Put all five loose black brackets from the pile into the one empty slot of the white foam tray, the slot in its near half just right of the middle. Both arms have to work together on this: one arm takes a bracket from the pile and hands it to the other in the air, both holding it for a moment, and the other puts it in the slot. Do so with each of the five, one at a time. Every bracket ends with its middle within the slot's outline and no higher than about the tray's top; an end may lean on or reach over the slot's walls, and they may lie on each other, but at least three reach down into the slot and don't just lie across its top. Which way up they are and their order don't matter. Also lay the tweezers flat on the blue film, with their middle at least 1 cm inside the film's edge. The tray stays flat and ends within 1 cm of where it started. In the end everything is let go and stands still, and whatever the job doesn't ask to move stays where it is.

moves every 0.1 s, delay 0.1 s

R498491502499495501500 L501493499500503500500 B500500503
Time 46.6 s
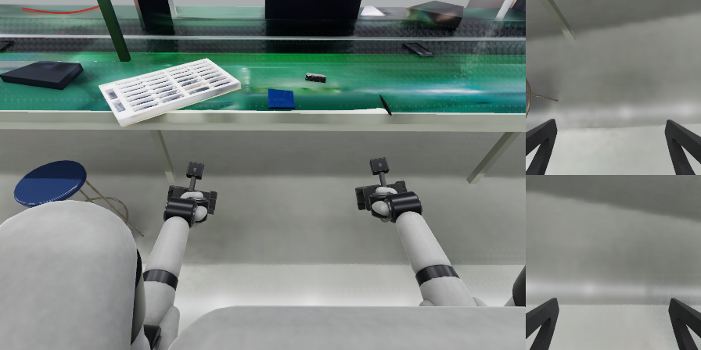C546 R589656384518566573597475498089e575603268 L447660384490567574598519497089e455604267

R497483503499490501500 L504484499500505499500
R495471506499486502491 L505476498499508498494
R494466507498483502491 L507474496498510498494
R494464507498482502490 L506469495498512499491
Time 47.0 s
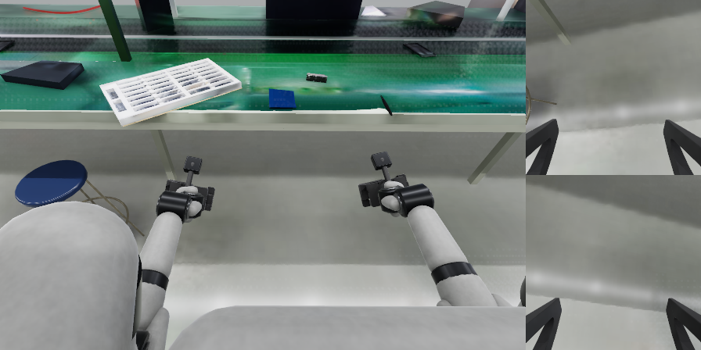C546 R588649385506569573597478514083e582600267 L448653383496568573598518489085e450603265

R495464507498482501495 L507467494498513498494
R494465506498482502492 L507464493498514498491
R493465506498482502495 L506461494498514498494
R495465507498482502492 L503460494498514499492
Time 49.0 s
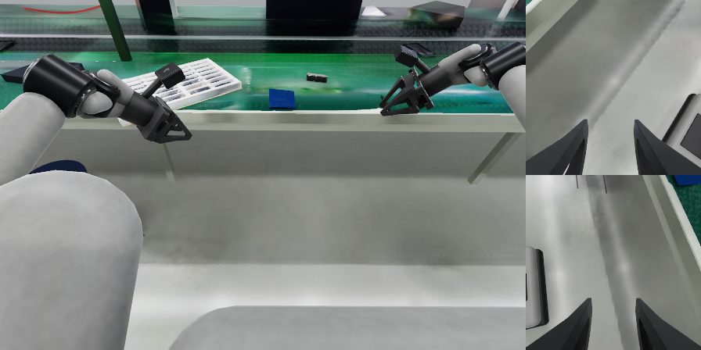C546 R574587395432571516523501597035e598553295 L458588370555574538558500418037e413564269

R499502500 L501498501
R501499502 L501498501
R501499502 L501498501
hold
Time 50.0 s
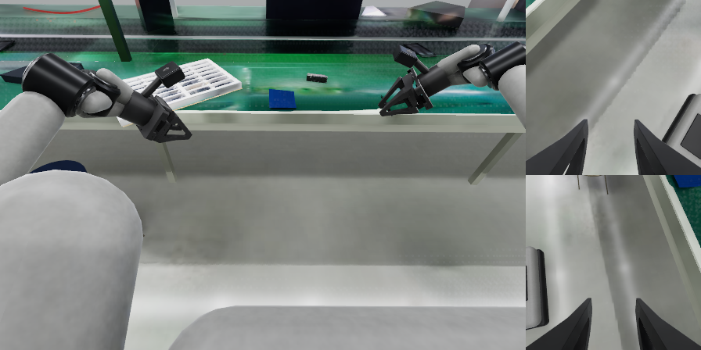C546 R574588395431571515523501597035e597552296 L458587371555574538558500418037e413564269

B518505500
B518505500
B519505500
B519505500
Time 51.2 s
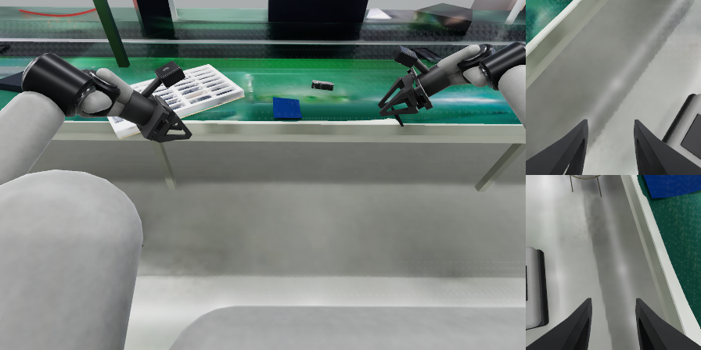C546 R573588392431571515522501597035e597552293 L457587368555574539558500418037e412564266

B519505500
B518505500
B518505500
B518506499
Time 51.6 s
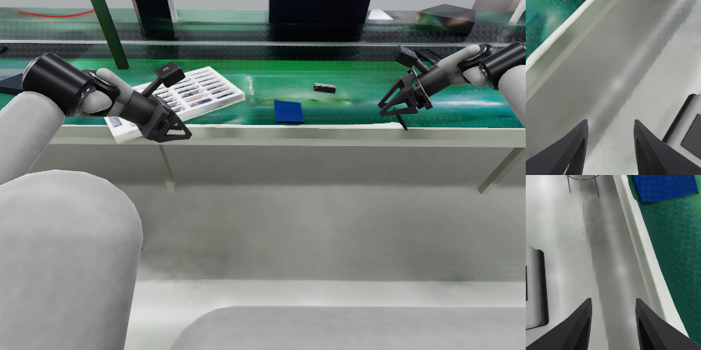C546 R574588395431571515523501597035e598552296 L458587371555574539557500418037e413564269

B518506500
B519506500
B519505500
B519505500
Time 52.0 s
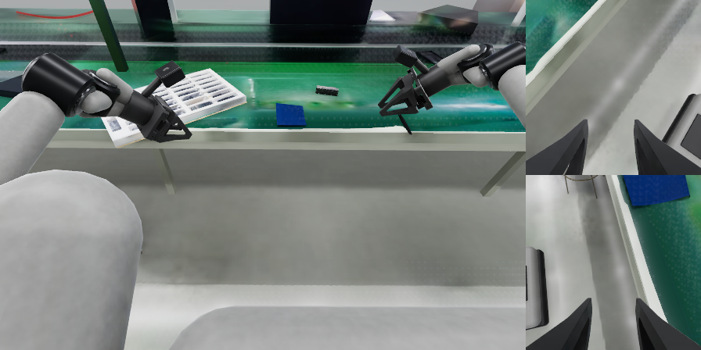C546 R575590391431571515522501598035e599553292 L459589365555574539558500419037e415566263

B519505500
B518505500
B518505500
B518505500
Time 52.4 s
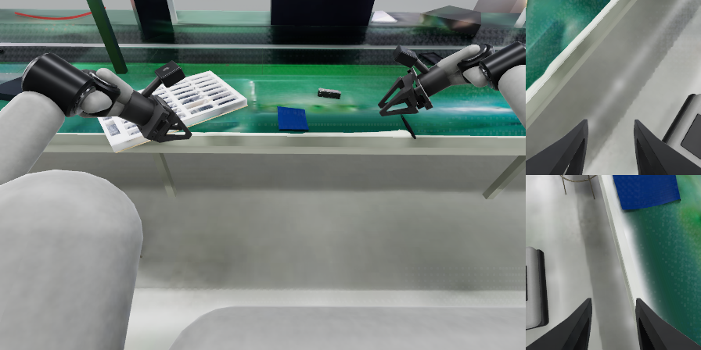C546 R577587394431571516524501597035e600551295 L461586371556574538557500418037e415563270

B518506500
B519506500
B519506500
B519505500
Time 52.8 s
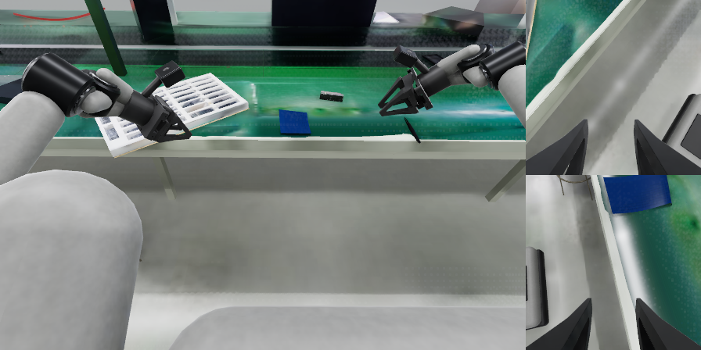C545 R575588395431571515523501597035e598552296 L458587371555574538557500418037e413564270

B519505500
B518505500
B518505500
B518505500
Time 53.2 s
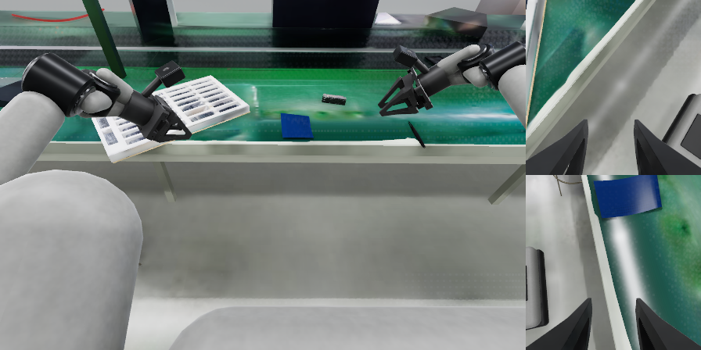C545 R574587396431571515521501598035e599550297 L458586371555574539558500419037e414563269

B518505500
B519506500
B519506500
B519506500
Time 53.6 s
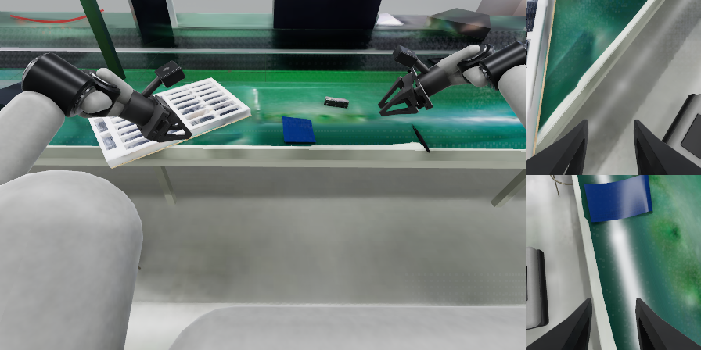C546 R576590392431571515522501598035e600554293 L459589367555574539558500418037e415566265

B518505500
B518505500
B518505500
B518505500
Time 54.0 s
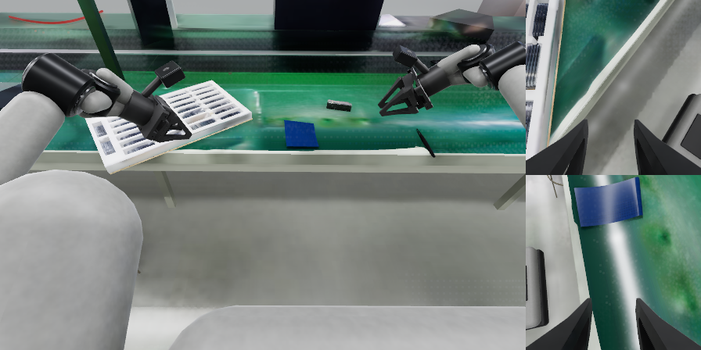C546 R574590396431571515522501598035e599554297 L458589370555574539558500419037e414566269

B519505500
B519505500
B519506500
B519506500
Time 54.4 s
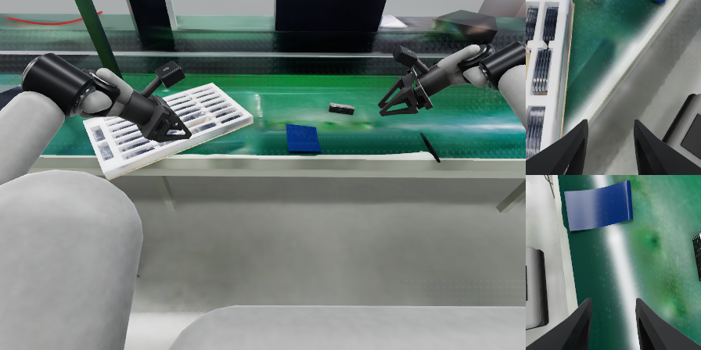C546 R574589395431571515522501598035e599553296 L458588369555574539558500419037e414565268

B518506500
B518505500
B518505500
B518505500
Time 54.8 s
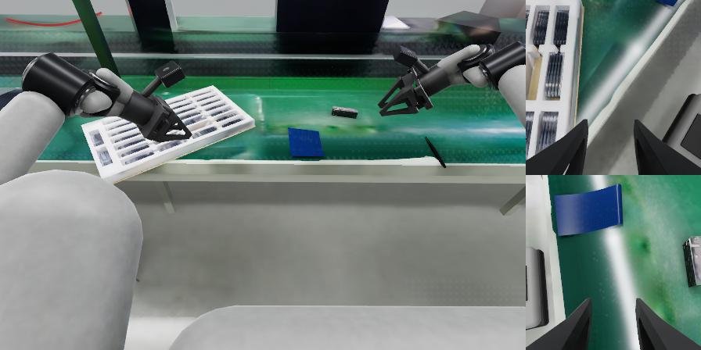C545 R572585396431571515522501598035e596549297 L456584372555574539558500418037e412561270

B519505500
B519505500
B519505500
B519506500
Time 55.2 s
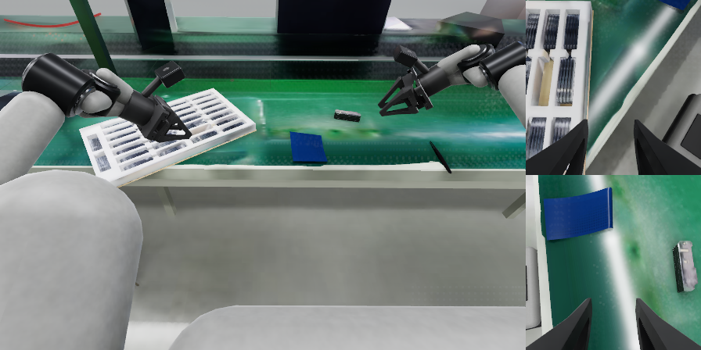C546 R574589393431571515522501598035e598553294 L458588368555574539558500418037e413565266

B518506500
B518506500
B518505500
B518505500
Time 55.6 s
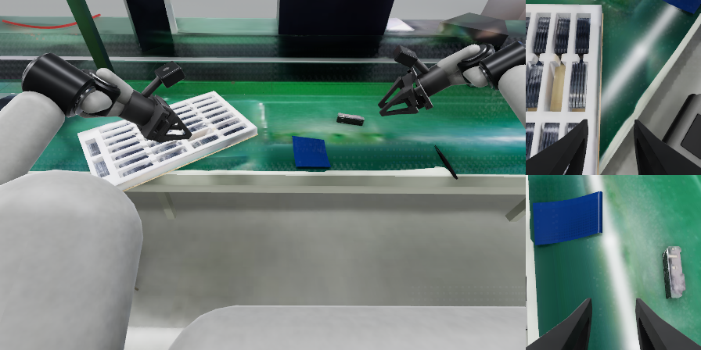C545 R573588395431571515522501597035e596552296 L456587370555574539558500418037e412564269

B519505500
B519505500
B519505500
B518505500
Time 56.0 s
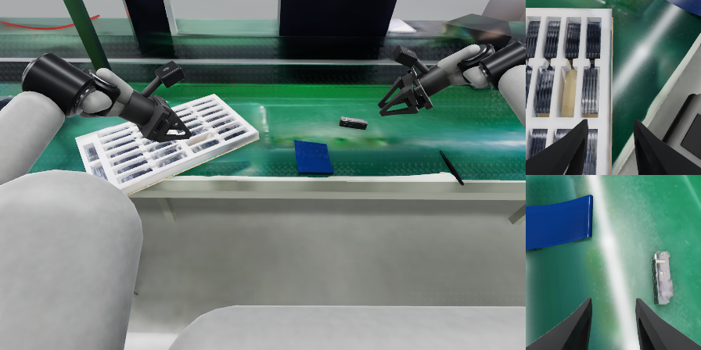C545 R575588397431571514521501598035e600552298 L459587371555574539559500419037e416564268

B518505500
B518506500
B518506500
B519506500
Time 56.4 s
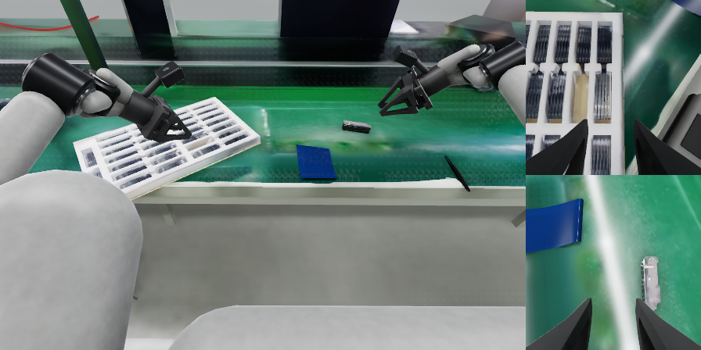C546 R575592393431571516523501597035e598555294 L458591369556574538557500418037e413568268

B519505500
B519505500
B519505500
B518505500
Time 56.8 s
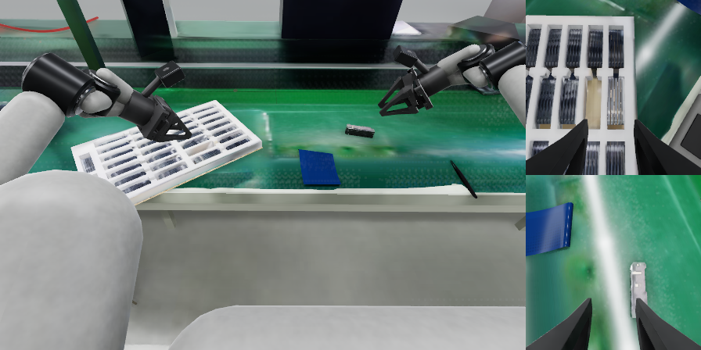C546 R572587395431571516523501597035e595550296 L455586372556574538557500418037e410563271

B518505500
B518505500
B514504500
B509503500
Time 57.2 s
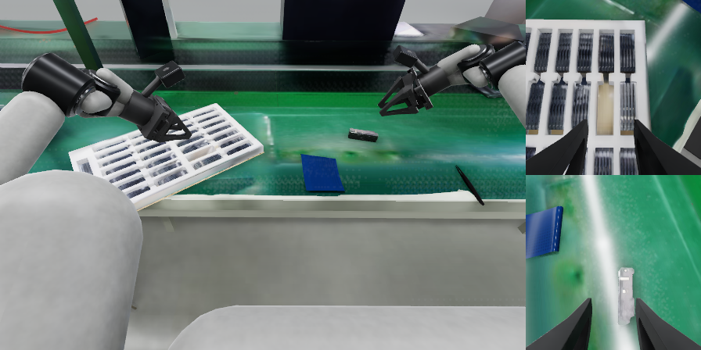C545 R574588396431571515522501598035e598552297 L457587371555574539558500419037e413564268

B504502500
hold
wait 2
R501506501
R502512503500501499500
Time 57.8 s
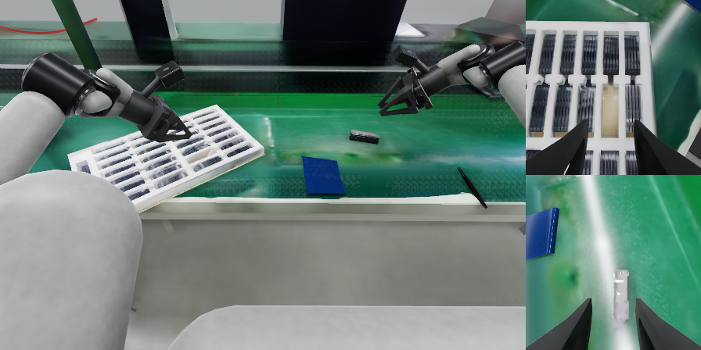C545 R576588391431571514521501598035e601551292 L460587364555574540559500419037e417564262

R502521504
R501523504500502500500
R500518503e495498504
R501516502e496496504
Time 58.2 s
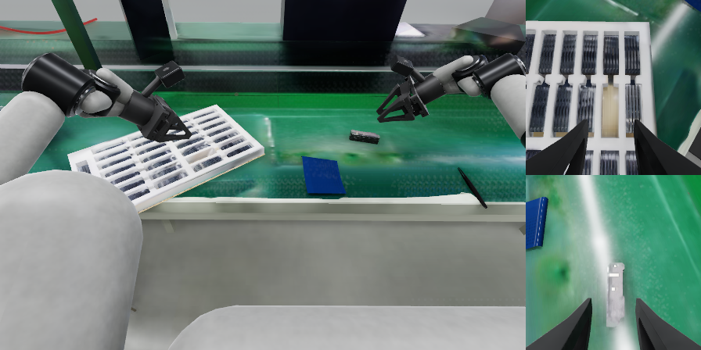C545 R577594392432571516523500597035e599552293 L460587364555574540559500419037e417564262

R500514501
R500508503
R499507503
R500506502
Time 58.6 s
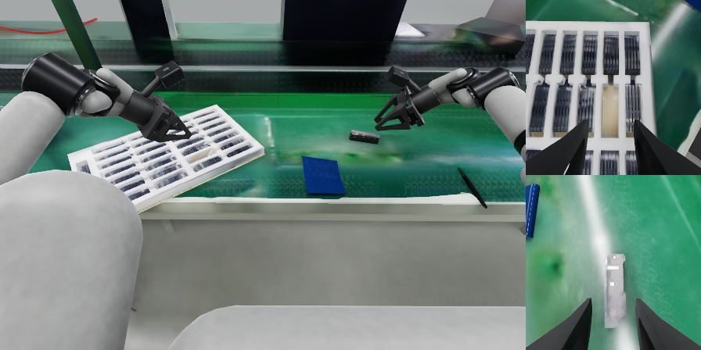C545 R578600392432571515523501597035e598552294 L460587364555574540559500419037e417564262

R500506501
R500505501
R500507500
R500509500e498496502
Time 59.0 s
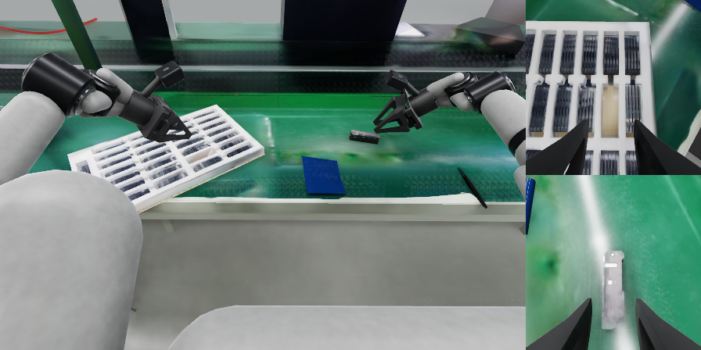C545 R578602393432571516523501597035e597553295 L460587364555574540559500419037e417564262

R499506500e499495502
R499503500
R499498501
R497497501
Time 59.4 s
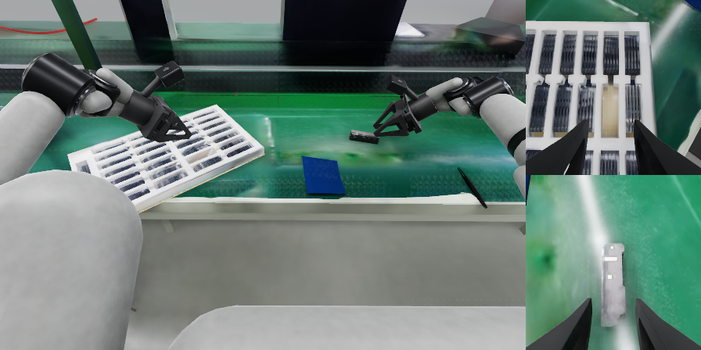C545 R579604393432571516524501597035e596552296 L460587364555574540559500419037e417564262

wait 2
R498503500
R497506499
R497506499
R497507499
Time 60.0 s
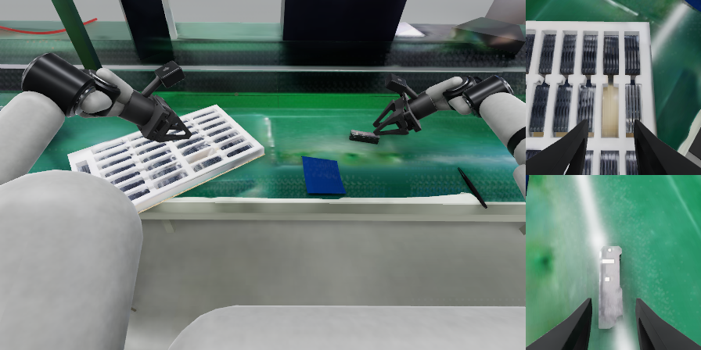C545 R578604393432571517524500597035e596552296 L460587364555574540559500419037e417564262

R498507499
R498505500
R501506499
R501504499
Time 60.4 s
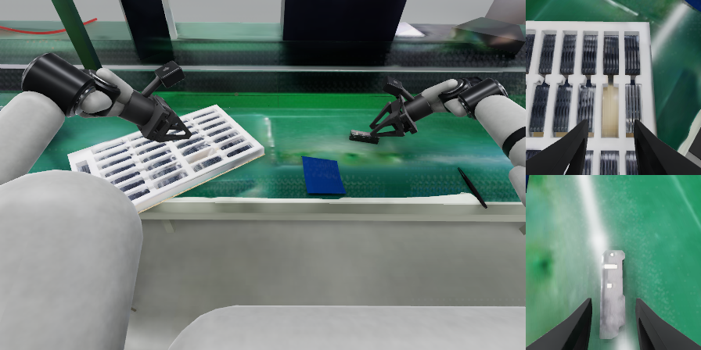C545 R577606393432571516523500597035e595552296 L460587364555574540559500419037e417564262

R500502499
hold
R501502499
hold
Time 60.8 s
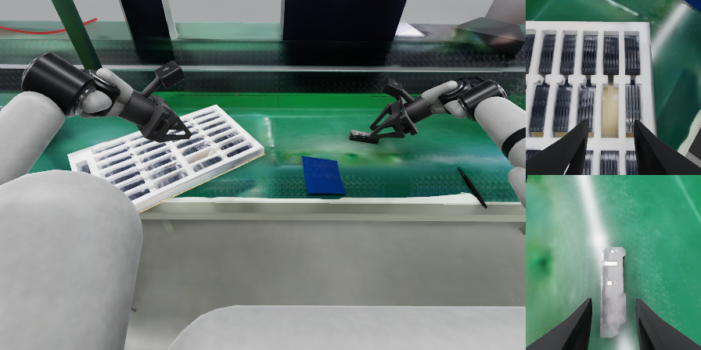C545 R577607393432571516523501597035e595553296 L460587364555574540559500419037e417564262

hold
hold
R500502500
R500502500
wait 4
R500500500500500500478
R500501500500501500478
R500500500500501500490
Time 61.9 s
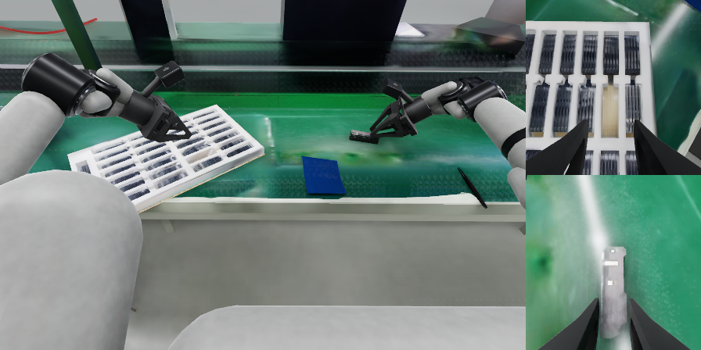C545 R577607393432571516523500597018e595553296 L460587364555574540559500419037e417564262

hold
hold
hold
hold
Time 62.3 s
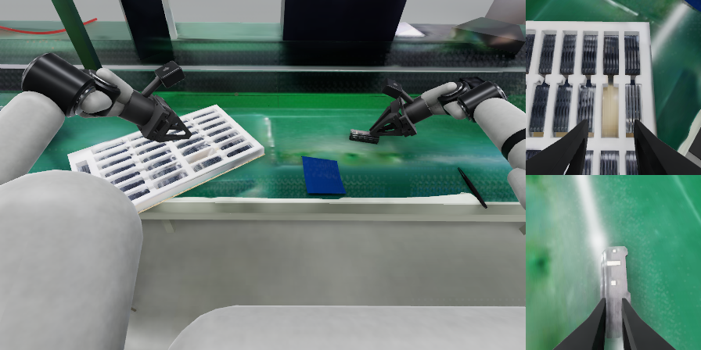C545 R577607393432571517524500597012e595553296 L460587364555574540559500419037e417564262

hold
hold
hold
R500501500500500500522
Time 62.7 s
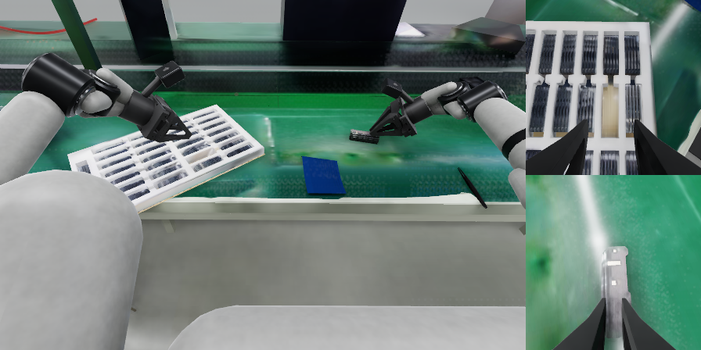C545 R577607393432571517524500597013e595553296 L460587364555574540559500419037e417564262

R500501500500500500522
R500501500500500500513
hold
hold
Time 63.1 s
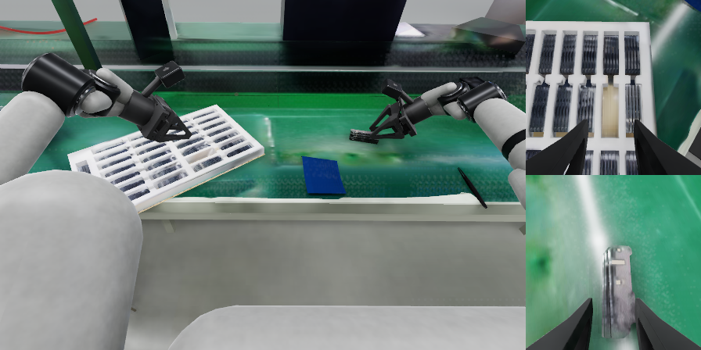C545 R577607393432571517524500597034e595553296 L460587364555574540559500419037e417564262

hold
hold
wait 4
R502496502
R504493504
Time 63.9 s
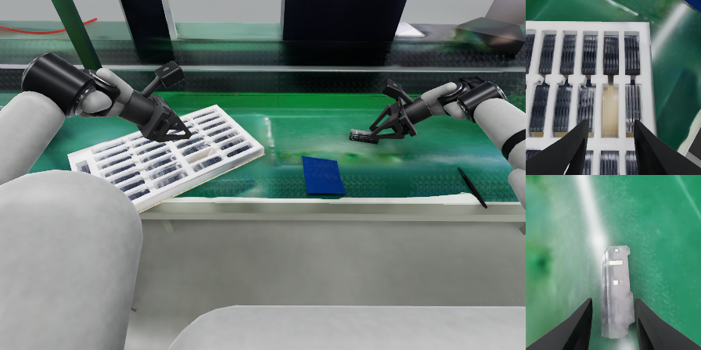C545 R577607393432571517524501597034e595553296 L460587364555574540559500419037e417564262

R503493503
R498492501
R497499500
R498504499e495497504
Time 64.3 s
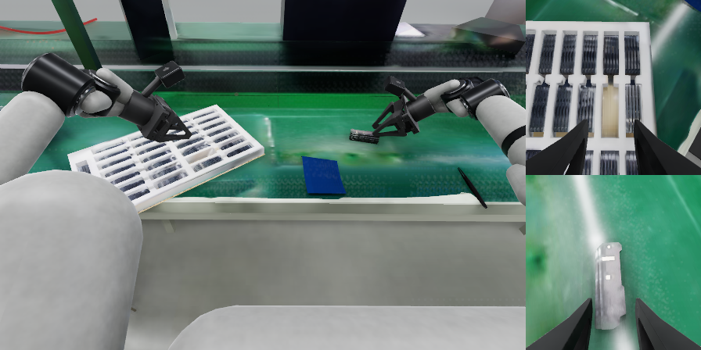C545 R579606394432571518525500597034e594552297 L460587364555574540559500419037e417564262

R498505499
R499504500
R497501500
R498500500
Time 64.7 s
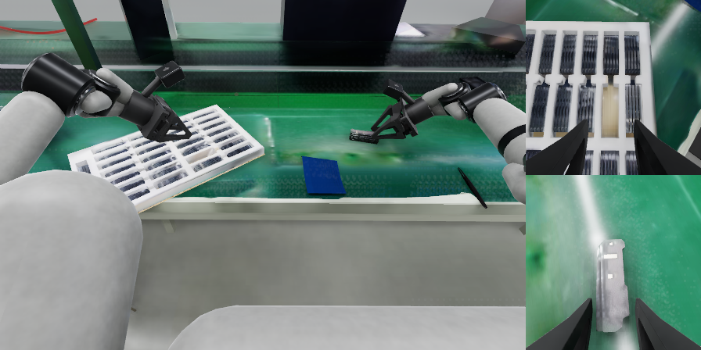C545 R578608394432571517525501597034e593551298 L460587364555574540559500419037e417564262

hold
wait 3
R500495501
R499491501
R499490501
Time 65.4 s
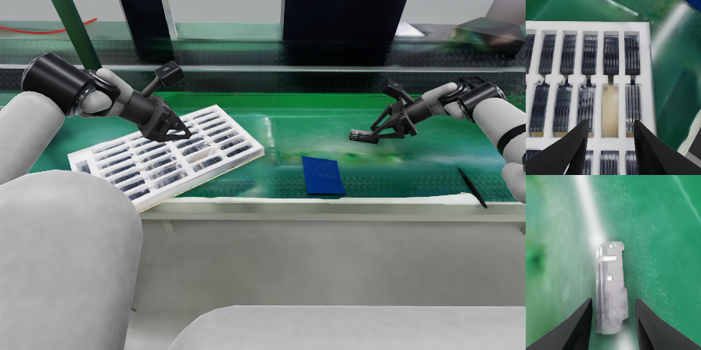C545 R578607394432571517525500597034e593551298 L460587364555574540559500419037e417564262

R500493500
R502499500
R501504500
R500506500
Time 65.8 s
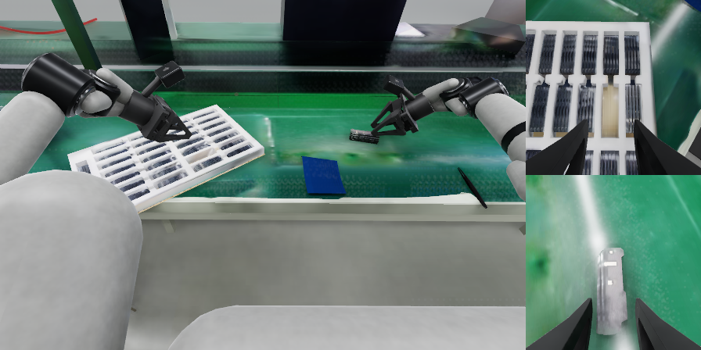C545 R578605394432571517524500597034e593550298 L460587364555574540559500419037e417564262

R499506500e493498504
R499505500e494497504
hold
R498499501
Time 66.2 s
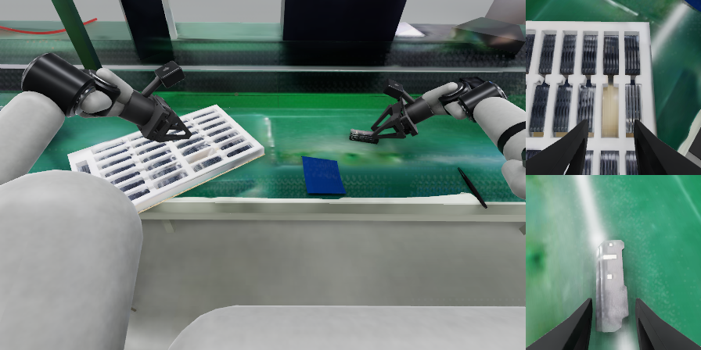C545 R578608394432571517525501597034e592550299 L460587364555574540559500419037e417564262

hold
hold
hold
hold
R500500500500500500479
